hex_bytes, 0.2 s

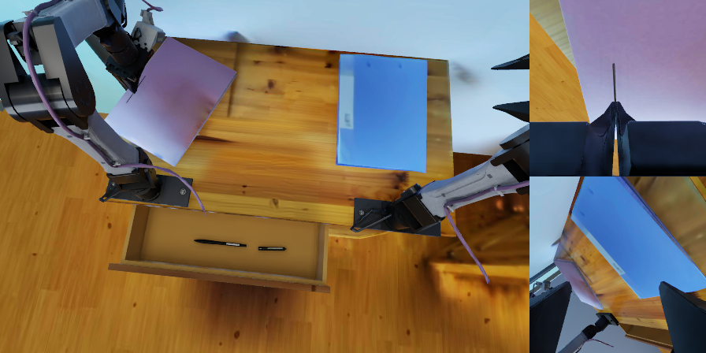R 502 573 351, -32 77 55, 38 64 -67, 85. L -342 712 435, 0 100 5, 87 3 -48, 0. Camera 768, 0 97 26, 100 0 0

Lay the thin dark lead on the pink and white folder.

80080080080080080003C7FE8088227FC7FB7F5FFF
